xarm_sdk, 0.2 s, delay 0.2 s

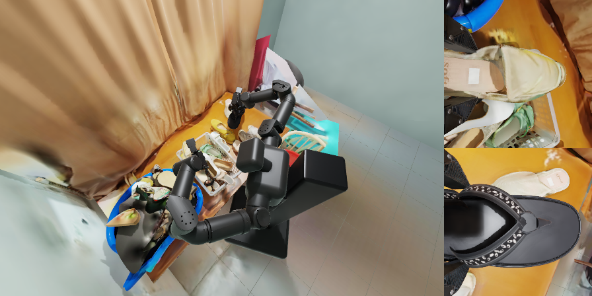R 280 -646 173, 2 -40 -92, -100 -5 0, 94. L 412 -37 290, 37 -33 -87, -71 -70 -4, 64. Camera 95 383 1259, 16 -50 -85, -95 -30 0
right.set_servo_cartesian([280.0, -645.9, 173.2, 179.8, -23.4, -87.1])
right.set_gripper_position(739)
left.set_servo_cartesian([412.4, -36.7, 289.9, -177.5, -29.8, -46.5])
left.set_gripper_position(502)

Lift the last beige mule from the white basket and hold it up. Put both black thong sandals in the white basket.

right.set_servo_cartesian([316.9, -552.4, 213.6, 180.2, -22.8, -67.4])
right.set_gripper_position(417)
left.set_servo_cartesian([419.9, -3.5, 332.5, -179.9, -33.1, -42.0])
left.set_gripper_position(195)
